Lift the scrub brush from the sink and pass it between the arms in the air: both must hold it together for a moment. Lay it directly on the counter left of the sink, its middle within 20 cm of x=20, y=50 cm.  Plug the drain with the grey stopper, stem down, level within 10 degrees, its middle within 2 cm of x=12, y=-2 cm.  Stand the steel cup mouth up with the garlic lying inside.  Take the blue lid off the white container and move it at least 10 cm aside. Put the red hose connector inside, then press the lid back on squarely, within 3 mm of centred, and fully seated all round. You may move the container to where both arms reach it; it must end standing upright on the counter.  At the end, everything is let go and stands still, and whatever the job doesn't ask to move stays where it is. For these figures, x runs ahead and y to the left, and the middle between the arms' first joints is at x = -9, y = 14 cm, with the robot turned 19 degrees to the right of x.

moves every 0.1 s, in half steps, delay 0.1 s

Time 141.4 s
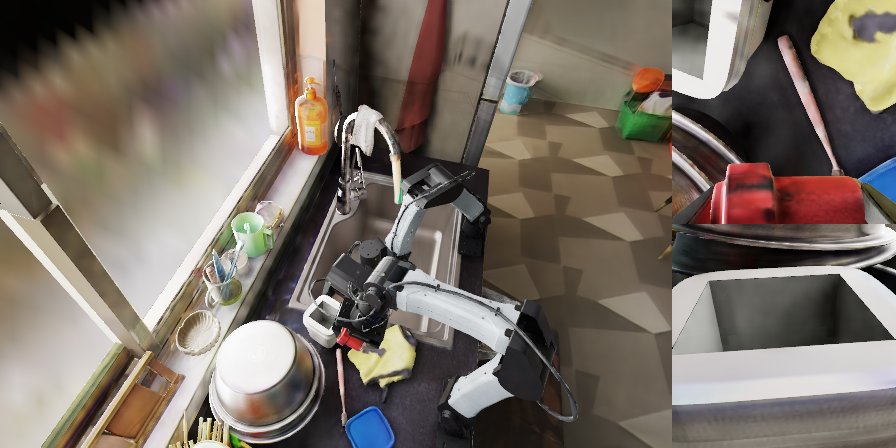C547 R497728381438513423422501563089 L508707351476597500590522463058

L509562456483540501490
L503568462483540501490
L498570466485540502490
L494572468485538502490
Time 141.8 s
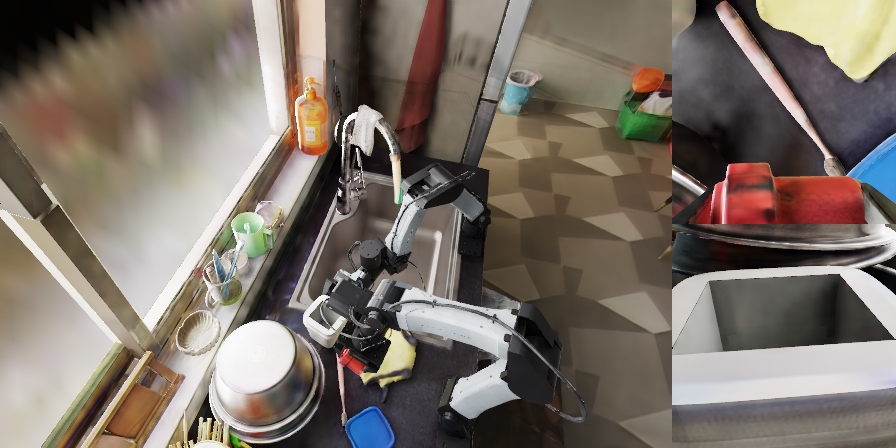C547 R497728381438513423422501563089 L509718344477597494585517449058

L494574472485536502490
L492570479487534501490
L495566482488530500490
L497556486493522500490
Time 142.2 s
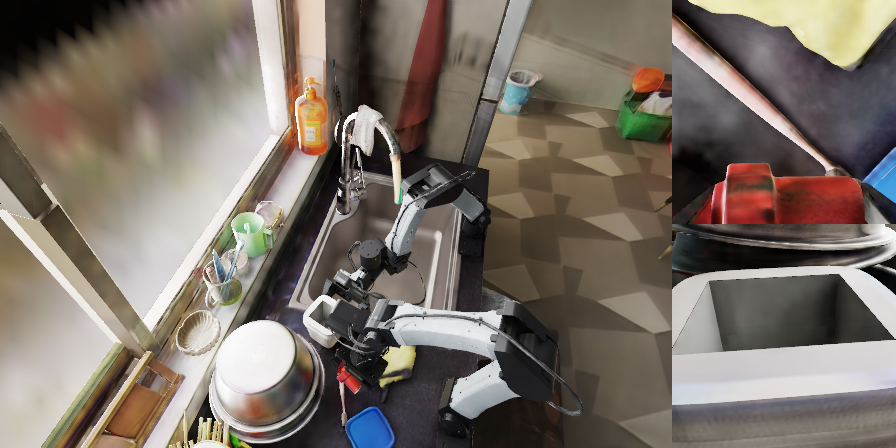C547 R497728381438513423422501563089 L507729340476596490577512437058

L500546493496516500490
L504540498498512499490
L507536500499510497490
L511526498499508497490
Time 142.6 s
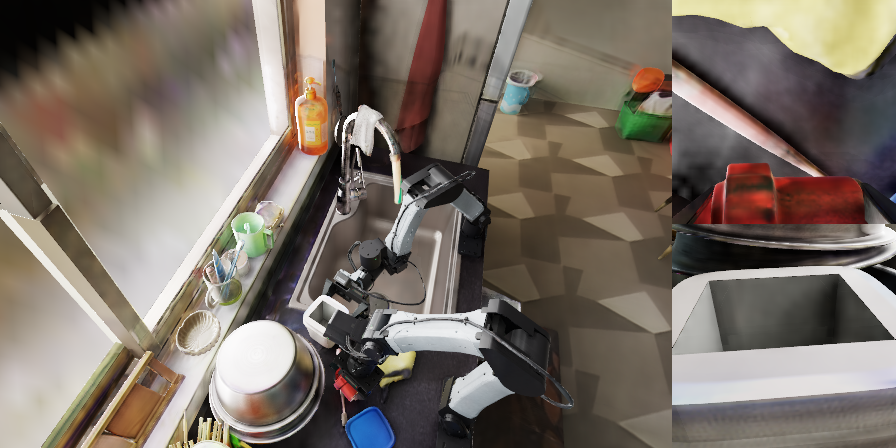C547 R497728381438513423422501563089 L505735339473596489573512432058

L514524497500506496490
L514524497500504496490
L517528496502504494490
L519524496500504493490
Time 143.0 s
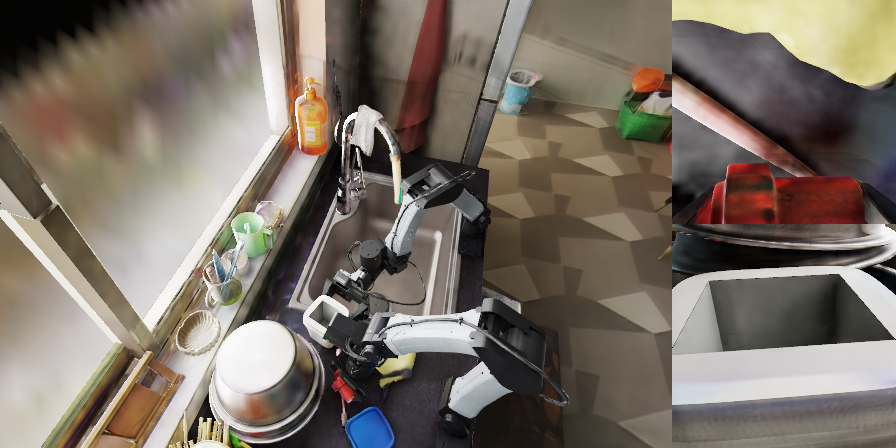C547 R497728381438513423422501563089 L505737339472595489572513432058

L521524497500504493490
L520524498502504494490
L523524498500504493490
L525522497499504490490
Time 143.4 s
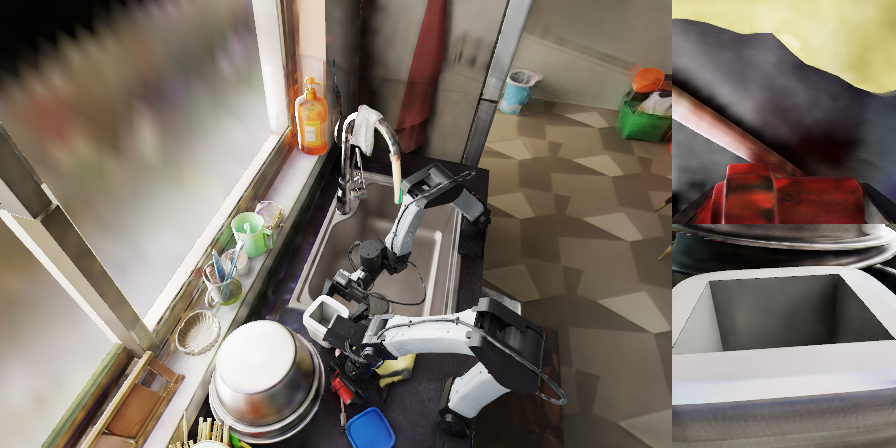C547 R497728381438513423422501563089 L503738339470595489572515432058

L530522498500504488514
L531522496500504488512
L533522497499504487510
L530518498500504488500
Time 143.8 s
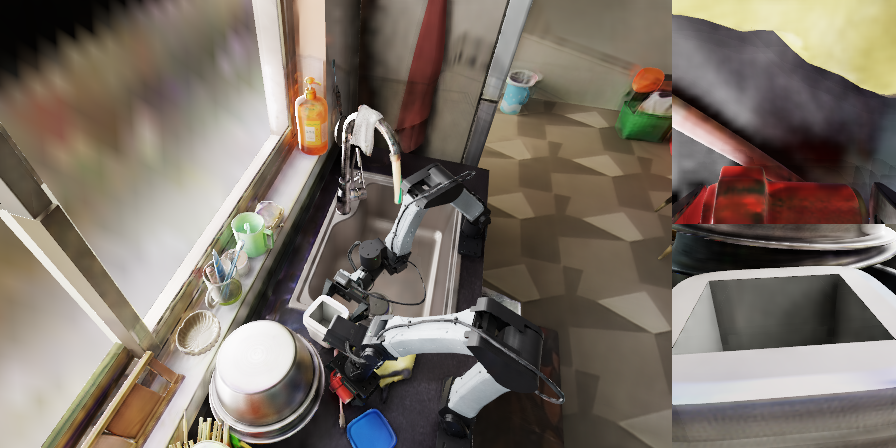C547 R497728381438513423422501563089 L504739338471595488572514432069

L523512501501504491500
L518508502503504492500
L511502502
L506500502
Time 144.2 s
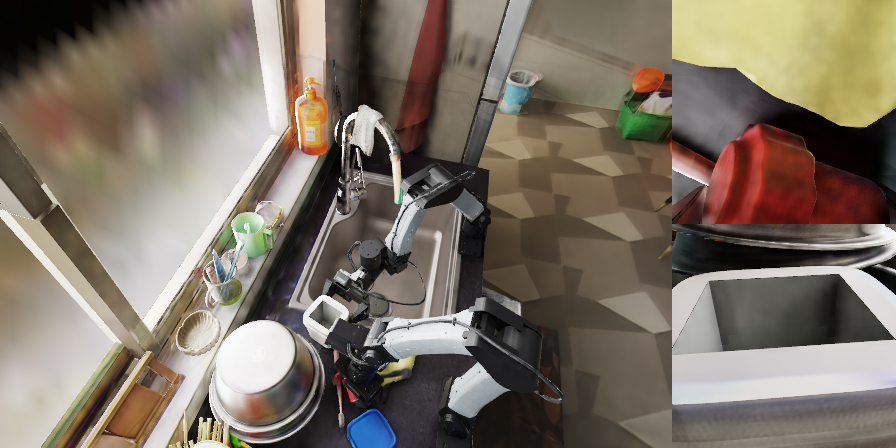C547 R497728381438513423422501563089 L506741338474596489572512431069

hold
hold
hold
hold
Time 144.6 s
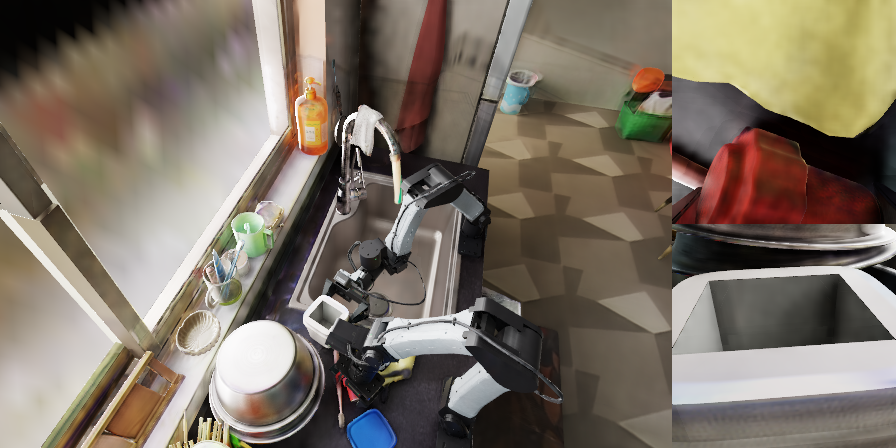C547 R497728381438513423422501563089 L507741338475596489571511431069

L501472498
L503446499502496501500
L504432498508490503500
L503430499514484504500
L513454494521472501500
